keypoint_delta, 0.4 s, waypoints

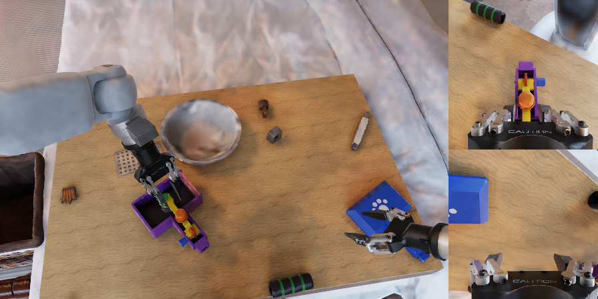R 302 784 289, -58 69 44, -70 -13 -71, 75. L -118 767 338, 32 87 -38, -77 0 -64, 33. Camera 977, 0 85 53, 100 0 0

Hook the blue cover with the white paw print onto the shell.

R631532501569526491542548505 L500500500497500497503500503
